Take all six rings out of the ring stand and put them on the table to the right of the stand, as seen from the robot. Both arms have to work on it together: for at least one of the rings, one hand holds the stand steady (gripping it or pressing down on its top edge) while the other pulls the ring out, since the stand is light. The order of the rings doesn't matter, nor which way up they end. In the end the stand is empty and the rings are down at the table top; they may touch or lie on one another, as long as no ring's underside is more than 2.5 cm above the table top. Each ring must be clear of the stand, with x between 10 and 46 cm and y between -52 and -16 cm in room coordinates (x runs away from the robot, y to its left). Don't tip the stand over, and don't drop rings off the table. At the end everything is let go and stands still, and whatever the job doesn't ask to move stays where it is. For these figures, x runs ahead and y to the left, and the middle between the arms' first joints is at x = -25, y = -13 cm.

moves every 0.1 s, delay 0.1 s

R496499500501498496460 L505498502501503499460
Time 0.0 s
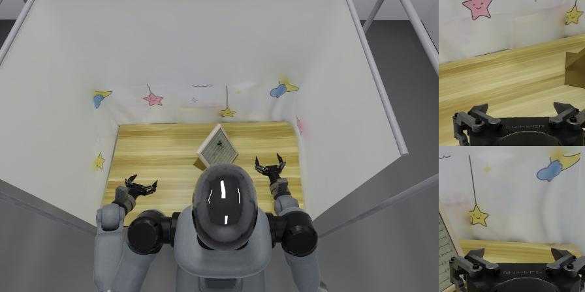C563 R562795389485526595599501515103e588772228 L422797360522559578596501473102e419748213

R493499501502495493460 L509496504501505499460
R486498501504491487460 L516494508501509498460
R481498502505488481460 L521491511502512497460e466491515
R476498502505485479460e536494514 L524489513503514497460e460489520
R476497502506485479467e537494517 L527492512503515497460
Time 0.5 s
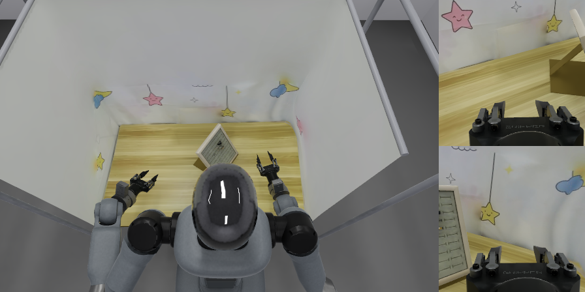C563 R556794389477523595594478528044e596771231 L430793364535555576591499459042e410747217

R476497502506485478482 L529490514503516496466
R476498502505485478492 L528489514503516495480
R476497503506485478500 L528489514503516496494e465496537
R476496503506485478500 L528490514503516496500e465494540
R476496502506485479500 L528490514503517496500
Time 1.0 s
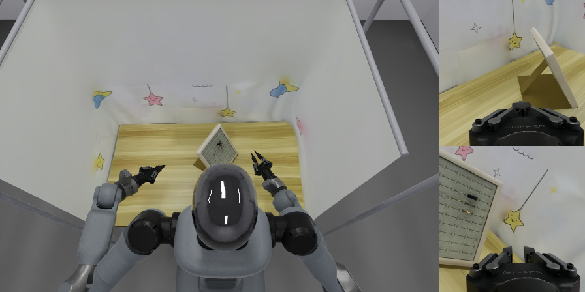C563 R544793390462525589567441545018e612768242 L445787371560547565575496434000e393746233

R476495502506485479500 L527490514502516496500
R476496502506484478500 L526490515503516496500
R476495502506484478500 L527490515503516496500
R477495503507485478500 L526491515502515497500
R477495502507485478500 L527490515503516497500
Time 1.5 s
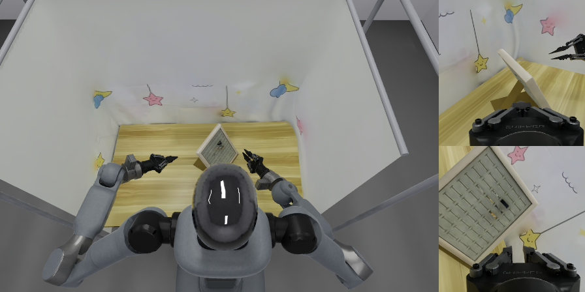C563 R533793390450532580525416549018e624765257 L460780378580539546551496414000e379745256

R477495502506485478500 L529490514503516496500
R477494503506485478500 L529492515503516496500
R476494504507485479500 L533495515502514497500
R476494503507485479500 L535498516502512497500
R478497504506487481500 L536504512501508498500
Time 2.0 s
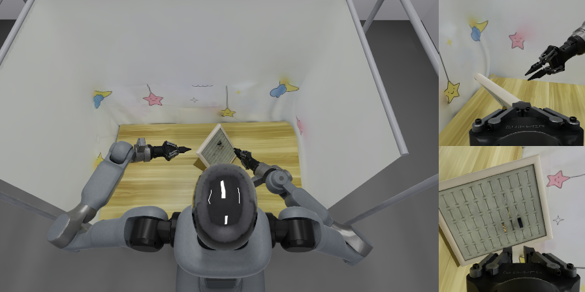C563 R522792390445544571477411539018e628765275 L477775385592532524525499403000e375746282

R478497507505489485500 L534510510500504499500
R479504513503493490500 L527510506
R480509519502497495500 L521509504
R488508512 L510505503
R496503504 L504502500
